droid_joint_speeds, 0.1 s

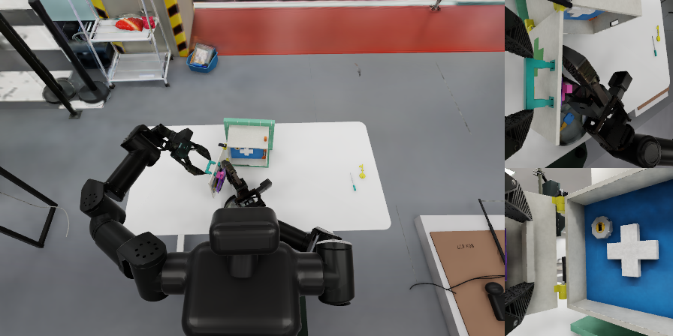R joints -24 -15 66 -83 -121 -27 14, 530 115 119, 84 54 0, 0 1 -100, 70. L joints -63 51 -64 -78 25 4 -82, 481 173 180, -17 -68 -72, -97 24 0, 63. Camera -122 -30 1256, 49 1 -87, 1 -100 -1

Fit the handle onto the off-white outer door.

[0.00, 0.00, 0.00, 0.00, 0.00, 0.00, 0.00, 0.69, -0.01, -0.02, 0.00, 0.03, 0.00, -0.01, -0.01, 0.76]
